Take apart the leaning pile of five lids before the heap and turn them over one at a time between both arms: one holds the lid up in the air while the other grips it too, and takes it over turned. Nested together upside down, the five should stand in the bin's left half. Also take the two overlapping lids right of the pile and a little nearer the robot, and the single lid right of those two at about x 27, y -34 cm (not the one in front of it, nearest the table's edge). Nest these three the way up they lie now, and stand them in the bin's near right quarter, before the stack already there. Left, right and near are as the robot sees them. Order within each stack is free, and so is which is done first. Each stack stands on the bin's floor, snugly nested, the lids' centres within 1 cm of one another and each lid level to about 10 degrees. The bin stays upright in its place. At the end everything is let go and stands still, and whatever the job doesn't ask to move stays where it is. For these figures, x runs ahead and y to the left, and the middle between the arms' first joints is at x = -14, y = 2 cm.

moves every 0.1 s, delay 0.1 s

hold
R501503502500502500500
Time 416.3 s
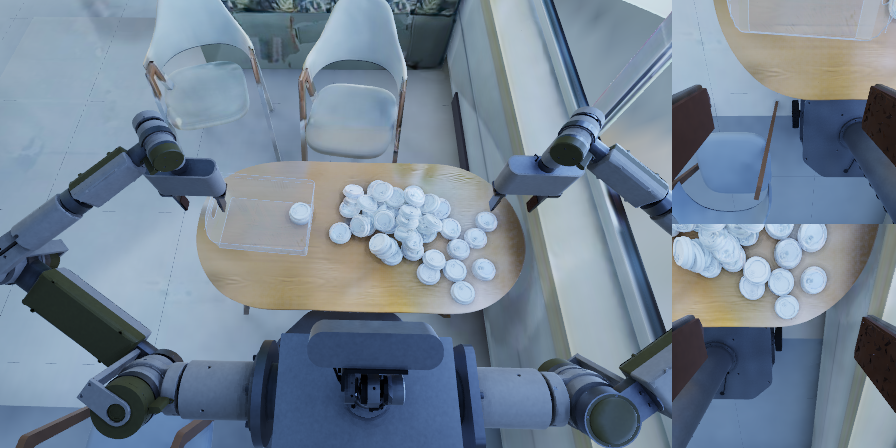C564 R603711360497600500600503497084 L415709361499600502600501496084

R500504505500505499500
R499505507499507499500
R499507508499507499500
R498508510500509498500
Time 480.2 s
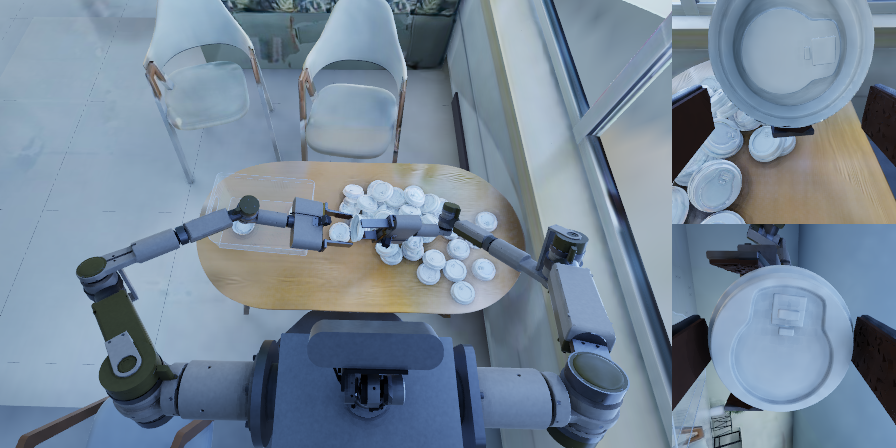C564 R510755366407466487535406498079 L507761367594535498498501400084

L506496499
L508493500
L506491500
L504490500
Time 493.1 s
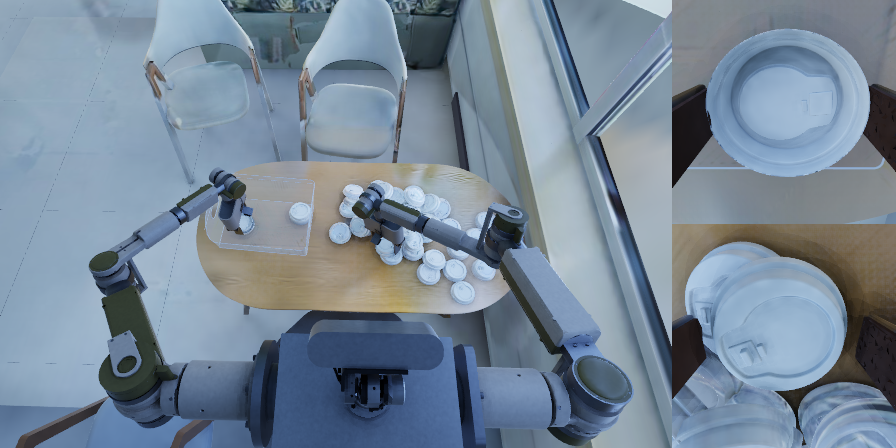C564 R540815378519597485426524563086 L410812400500600500489500401080

R501502499 L500502500
R500502500
R501502500 L500502500
R500502499 L500502500
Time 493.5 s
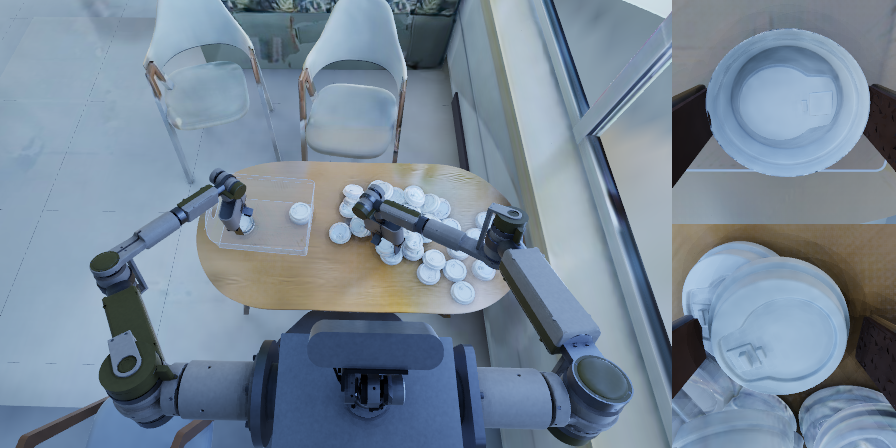C564 R540816377519597485426524563086 L410813400500600500489500401080

R501502500 L500502500
R500502500
R500502499 L500502500
R500502499 L500502500
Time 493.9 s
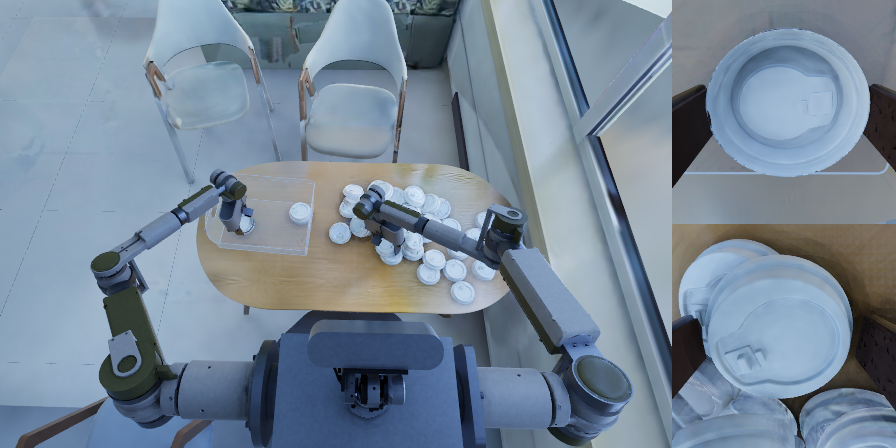C564 R540817377519597485426524563086 L410814400500600500489500401080

hold
hold
hold
hold
R500501500500500500460 L500500500500500500514
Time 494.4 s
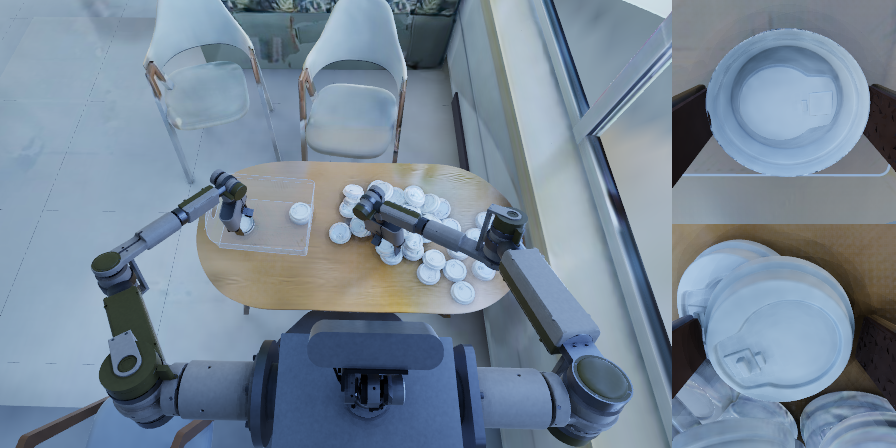C564 R540817377519597485426524563086 L410814400500600500489500401080

R500500500500500500460
R501500500500500500460
R500500500500501500460
R500500500500501500460
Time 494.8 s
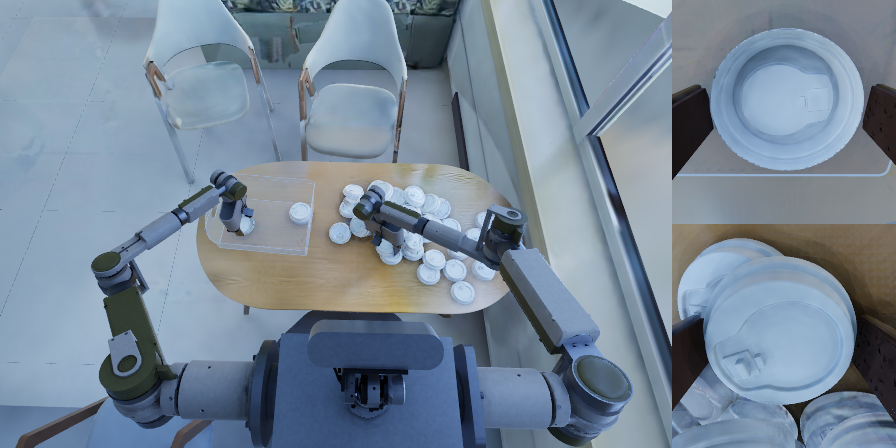C564 R540818377519597485426524563079 L410814400500600500489500401085

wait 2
R498496499 L500495500
R496492498 L500490500
R497492499 L500491500
R497493500 L500493501
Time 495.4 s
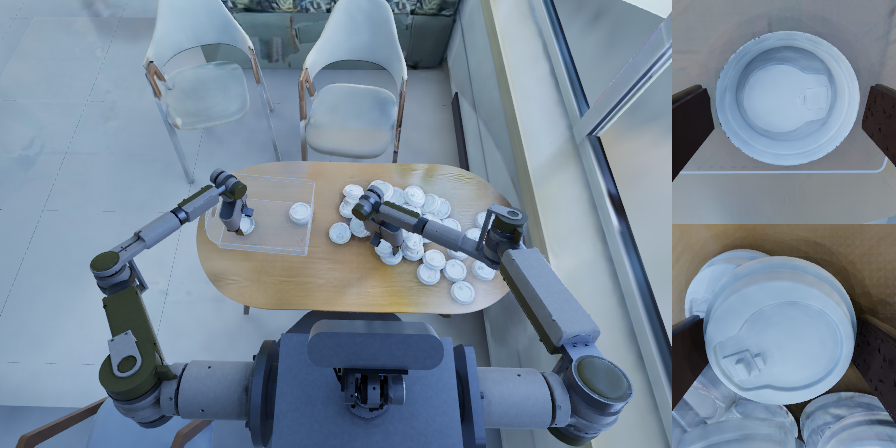C564 R539816376519597485426525563079 L411812400500600500489500401084

R498495500 L500495501
R499497499 L500497500
hold
hold
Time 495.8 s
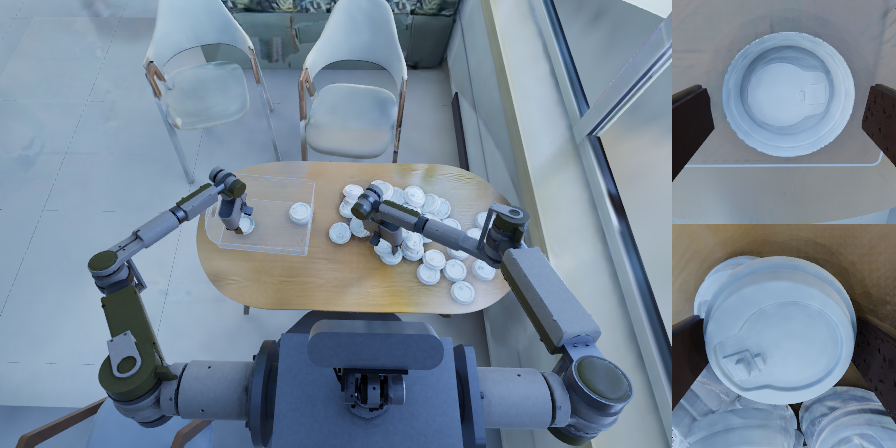C564 R539814376519597485426524563079 L411810400500600500489500401084

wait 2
L506494498
L523481493
L542465486500500498500
L552452478
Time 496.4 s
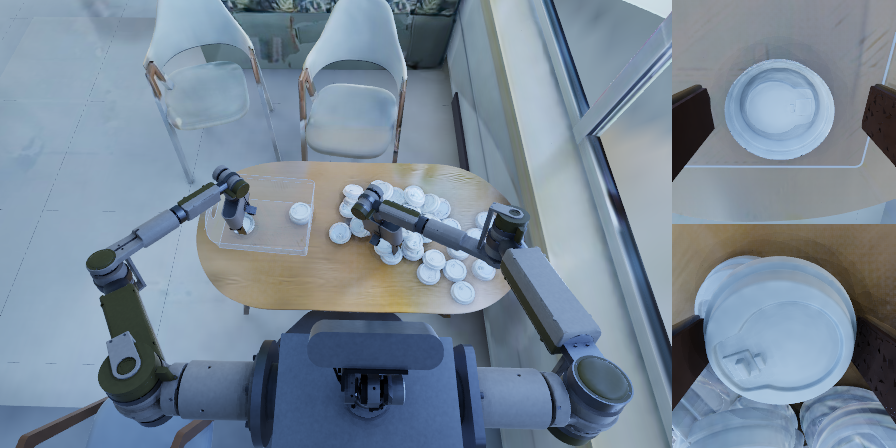C564 R539814376519597485427524563079 L417804397500600499490499401084

L553447470
L547448464
L537454463500501501500
L524464469501501502500
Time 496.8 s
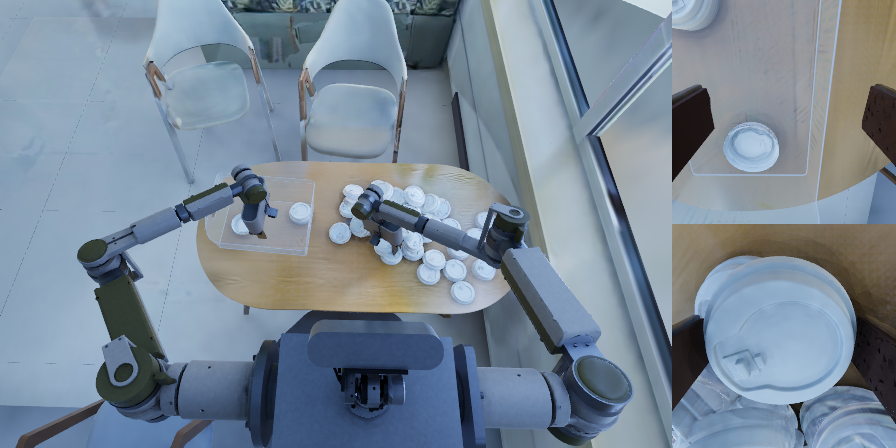C564 R539814376519597485427524563079 L438783383501600499490499400084

L514479481
L505492493
hold
hold
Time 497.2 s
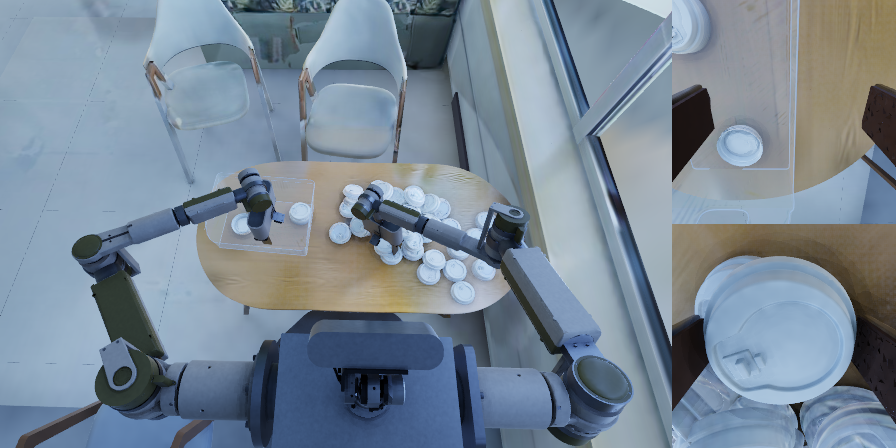C564 R539814376519597485427524563079 L443775376500600500489500401084

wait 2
R498494500 L506500499500500499500
R496489498 L512500499500500498500
R495487498 L514500499500500495500
R495488498 L514499499500500492500
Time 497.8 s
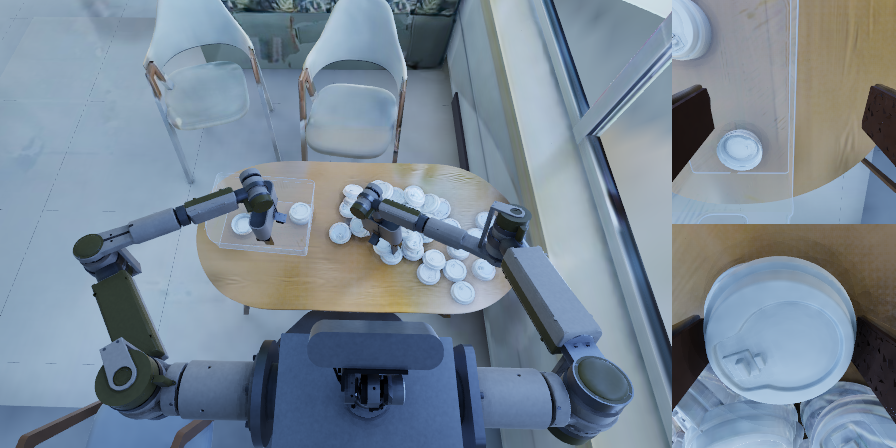C564 R537811375519597485427525563079 L447775375504600500489500401084

R495488499500499502490 L513499498500499491500
R495488498500499504490 L512499498500499491500
R495488498500498508490 L512499499499499491500
R495488498499497511490 L513500499499499491500
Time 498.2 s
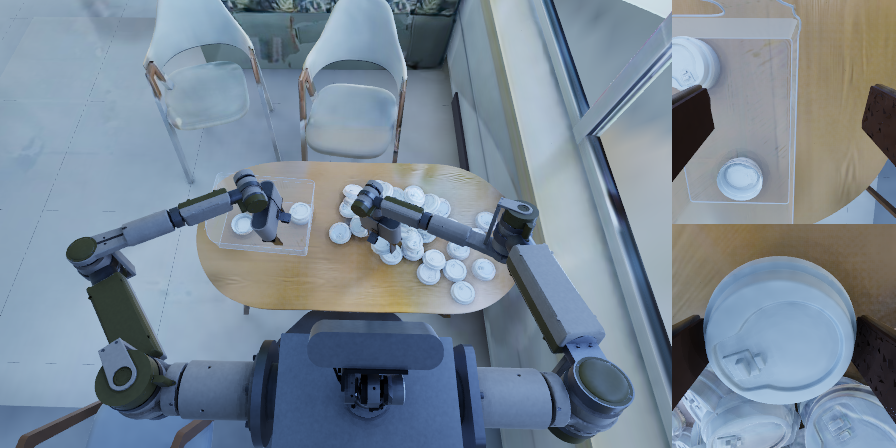C564 R535806374515598485425521562079 L453774374516599500490501400084

R496487499499497514490 L512500498500500490500
R495488499500496516490 L512499498500500490500
R497488499501496515490 L512499498500499491500
R497488499501497516490 L513500498500499491500
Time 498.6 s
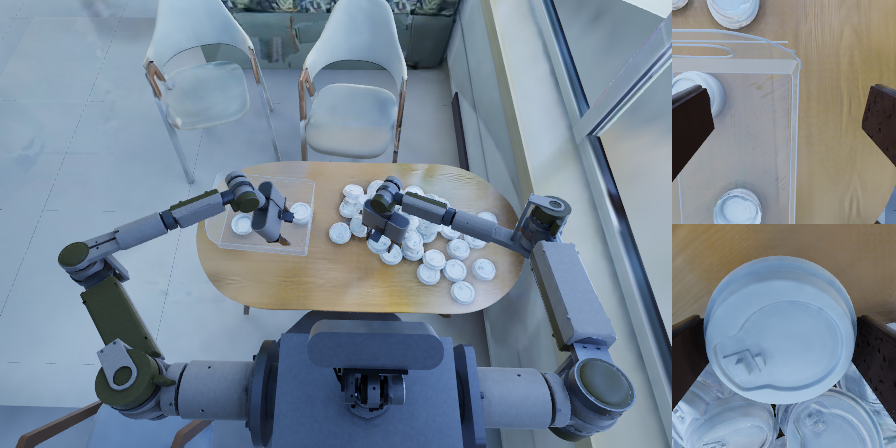C564 R531801373493599485418503558079 L459774374531595499491502400084

R496488499501497516490 L512500498499499491500
R497488498501497516490 L512500499499499490500
R496488498501497516490 L512500499500500490500
R497488498502497516490 L512500498500500491500
